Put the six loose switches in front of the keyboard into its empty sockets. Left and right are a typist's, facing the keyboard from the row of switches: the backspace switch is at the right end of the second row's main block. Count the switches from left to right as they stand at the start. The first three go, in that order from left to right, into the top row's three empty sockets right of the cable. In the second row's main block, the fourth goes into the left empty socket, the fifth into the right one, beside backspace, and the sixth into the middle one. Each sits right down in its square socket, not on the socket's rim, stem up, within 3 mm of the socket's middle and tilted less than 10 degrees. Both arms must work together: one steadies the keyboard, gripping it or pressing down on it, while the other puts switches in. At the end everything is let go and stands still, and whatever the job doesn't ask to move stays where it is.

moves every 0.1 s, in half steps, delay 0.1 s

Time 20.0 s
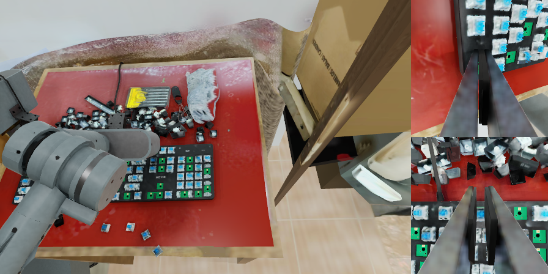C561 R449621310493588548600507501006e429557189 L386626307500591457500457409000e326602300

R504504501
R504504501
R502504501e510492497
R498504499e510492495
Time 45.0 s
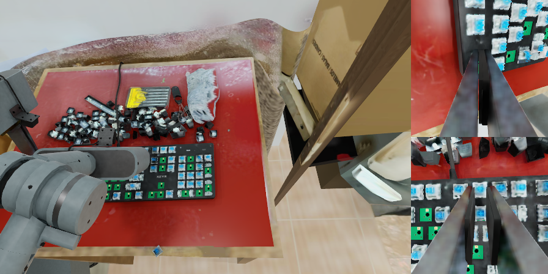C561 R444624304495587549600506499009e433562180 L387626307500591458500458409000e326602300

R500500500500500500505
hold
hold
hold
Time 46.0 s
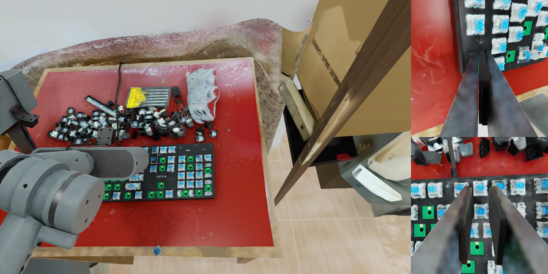C561 R444622303495588548600506499014e434561179 L387626307500591458500458409000e326602300

R528472444501484498506
R538482422503474497506
R546492406503468497500
R547494400501464496500
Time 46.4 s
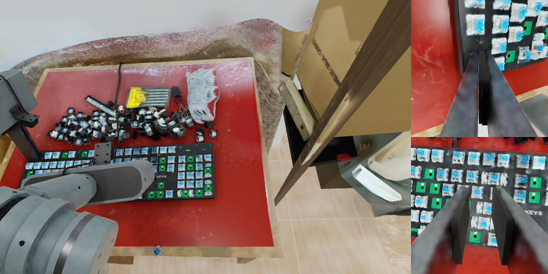C561 R449617290489587548599505515020e441561168 L387626307500591458500458409000e326602300

R547498398501462496500
R547500400503460497500
R544506408503462497500
R541512415503464497500e512500457
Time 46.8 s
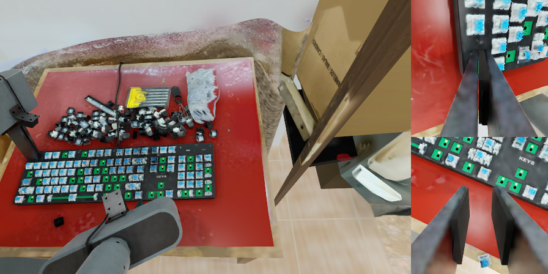C561 R457617270477587544590501544020e447561154 L387626307500591458500458409000e326602300

R530526439501470498500e502506477
R518538458501476498500
R508532479503486499500
R502524494500494500500
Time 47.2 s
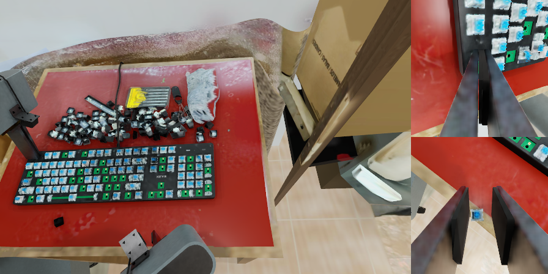C561 R464621258470587540579498562020e449561149 L387626307500591458500458409000e326602300

R500516500 L500500500
R500508500
hold
hold
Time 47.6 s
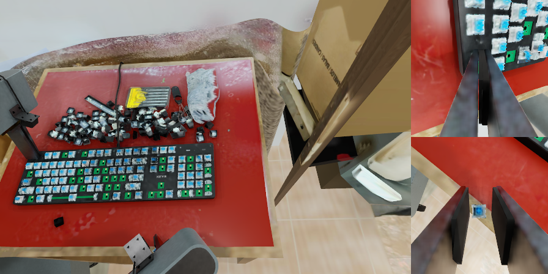C561 R464624257469587539578499563020e448561149 L387626307500591458500458409000e326602300

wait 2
R497506501500500500495
R495510502500500500495
R496512500
R497510501
R500506500500500500495
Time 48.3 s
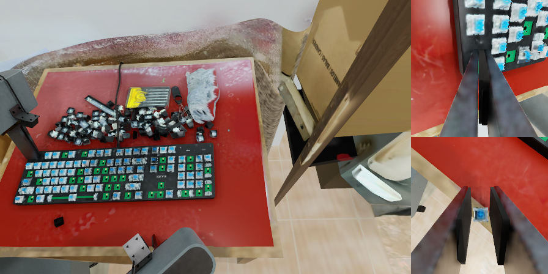C561 R463626258469586539577499563016e448562149 L387626307500591458500458409000e326602300

R500500500500500500495
R500500500500500500495
R500500500500500500495
R500500500500500500495
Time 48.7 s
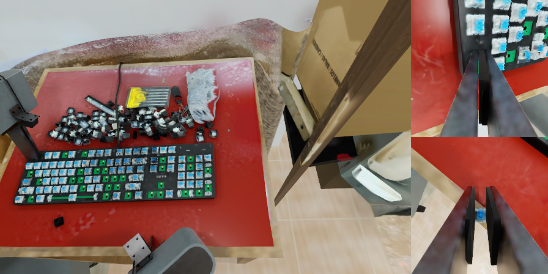C561 R463626258469586540577499563009e448562149 L387626307500591458500458409000e326602300

R500500500500500500495
R500500500500500500495
R500500500500500500506
hold
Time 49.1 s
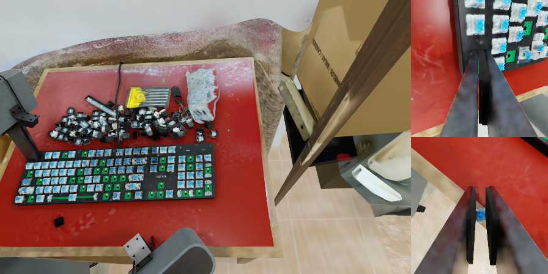C561 R463626258469586540577499563008e448562149 L387626307500591458500458409000e326602300

hold
hold
hold
R500488500
R500476500
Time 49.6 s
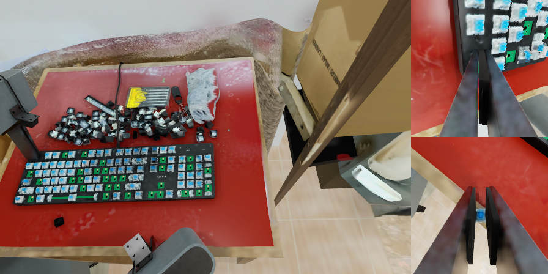C561 R463626258469586539577499563008e448562149 L387626307500591458500458409000e326602300

R491462514500504500500
R481452527500508500500
R460460555499516502500
R443472577499524502500
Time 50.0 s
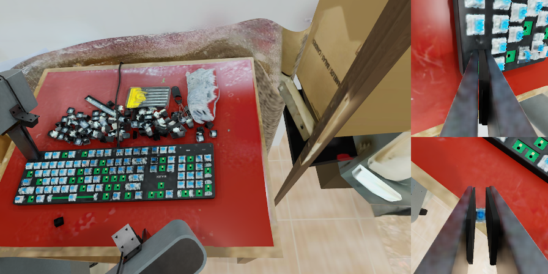C561 R460619262470587540581500559008e448561151 L387626307500591458500458409000e326602300

R432482590499528502500
R428488594499534504500
R425492596499538504500e454524566
R426496594499538504500e447522572
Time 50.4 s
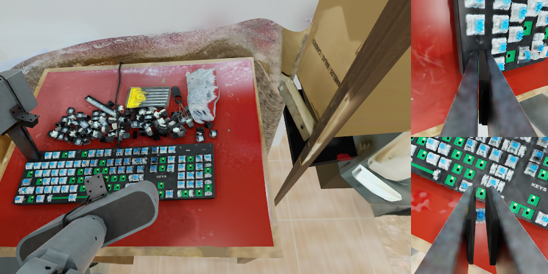C561 R447615280479587545593503537008e443563162 L387626307500591458500458409000e326602300

R429500591499536504500
R434504584497534503500
R447512567499528502500
R456518554499522502500
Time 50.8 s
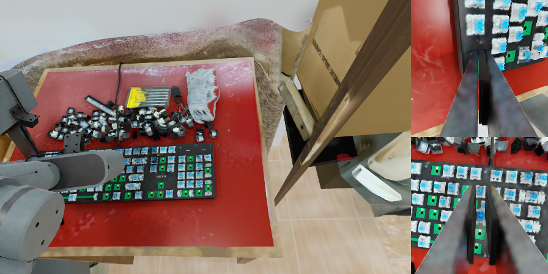C561 R433615299490587549599505510007e433566175 L387626307500591458500458409000e326602300

R474522529499514502500
R489522511500506500500
R497518501
R498512499
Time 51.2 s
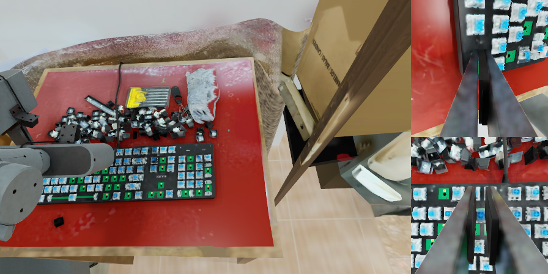C561 R429619304494587549600506501007e428567180 L387626307500591458500458409000e326602300

R500508500
R500506500e509492499
Re509492499
hold
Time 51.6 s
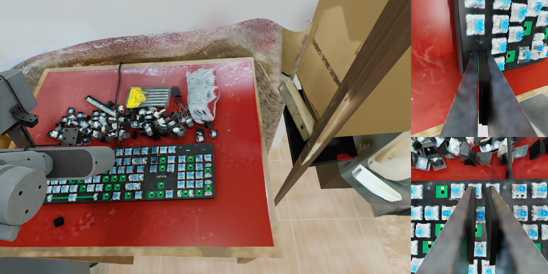C561 R428622304494587549600506501007e428567180 L387626307500591458500458409000e326602300

hold
hold
R502502501
R502504501
R502504501
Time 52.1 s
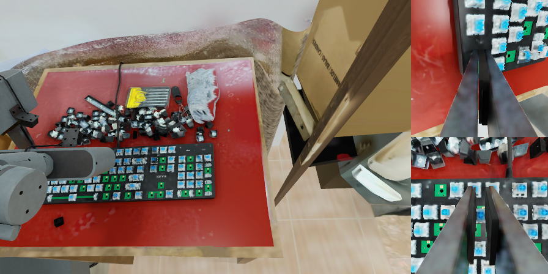C561 R429622304495587548600506501007e428567180 L387626307500591458500458409000e326602300

R502506501
R504506501
R506506500
R504504500e509490499
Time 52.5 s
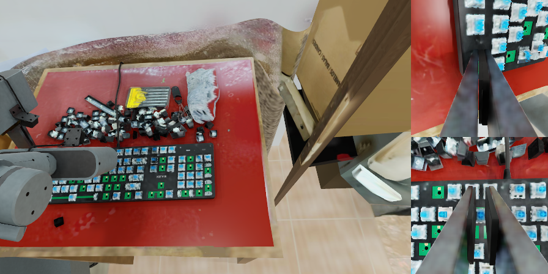C561 R429622305494587549600506501007e429567180 L387626307500591458500458409000e326602300

R502504501e511490500
R502504501
R498504499
hold
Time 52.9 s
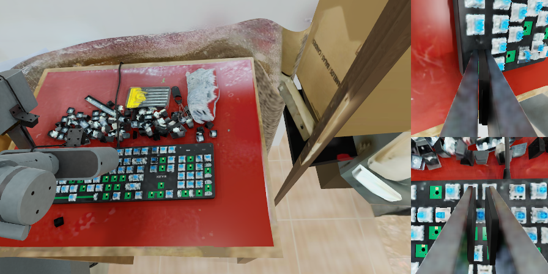C561 R429623305494587549600506501007e430566180 L387626307500591458500458409000e326602300

hold
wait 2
R500500500500500500514
R500500500500500500506
hold
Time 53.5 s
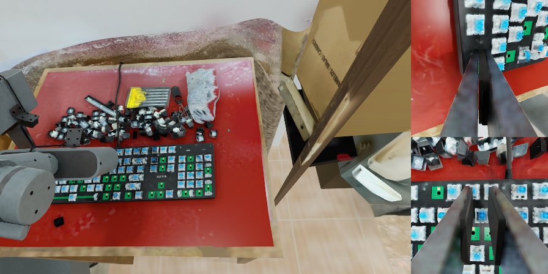C561 R429623305494587549600507501013e430566180 L387626307500591458500458409000e326602300

hold
hold
R500488500 L500490500
R500476500 L499476502
R501454496 L501456515e551482479
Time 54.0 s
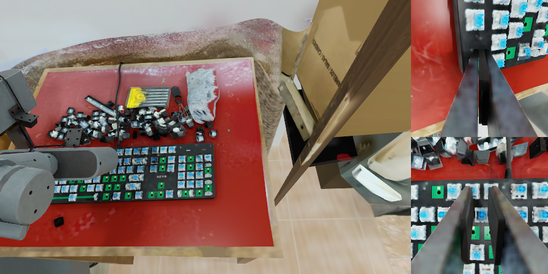C561 R429622304494587549600506501013e430565179 L386625307499591458500458409000e327601299

R501436492 L502440529e584466459
R502436479500500500540 L508444541499498497540
R502444467500500500540 L508454552499498497540
R503464469500500500540 L506470547501500498540
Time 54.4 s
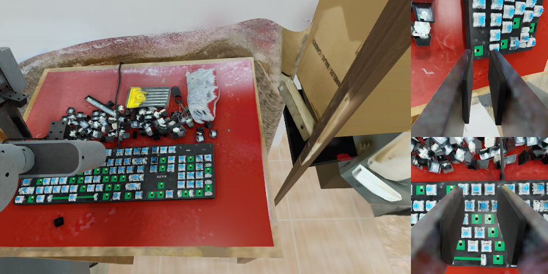C561 R429611301494588548600506501040e434563178 L386614314499590457500457410024e339597297

R504480478500500500537 L505482532501500498540e503504555
R502492488500500500523 L502494516500500500538e491506540
R501498498502500501505 L499500508502500501520
hold
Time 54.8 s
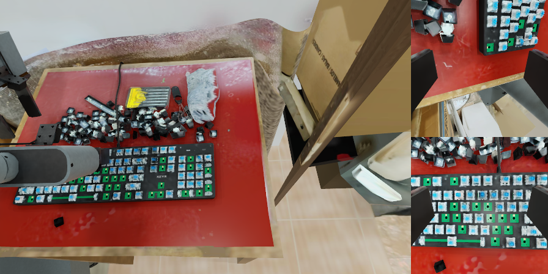C561 R430607297494588548600506501088e436562175 L386611319500590457500457410086e341597305

hold
hold
hold
hold
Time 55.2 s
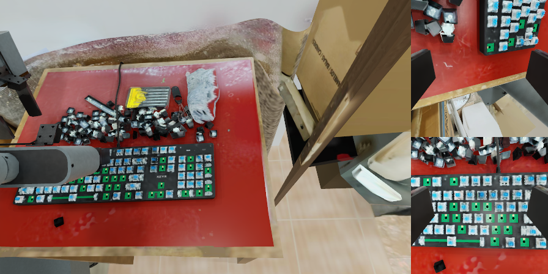C561 R430607297494587548600506501088e436562175 L386611320500591458500458409088e341597305

hold
hold
hold
hold
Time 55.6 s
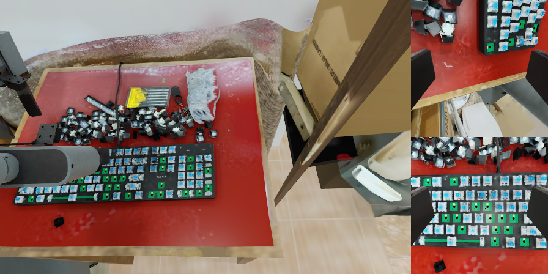C561 R430607297494587548600506501088e436562175 L386611319500591458500458409088e341597305

hold
hold
hold
hold
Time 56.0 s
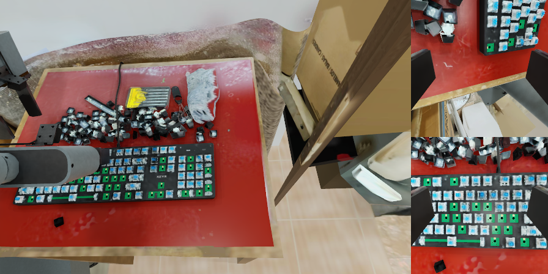C561 R430607297494587548600506501088e436563175 L386611319500591458500458409088e341597305

done
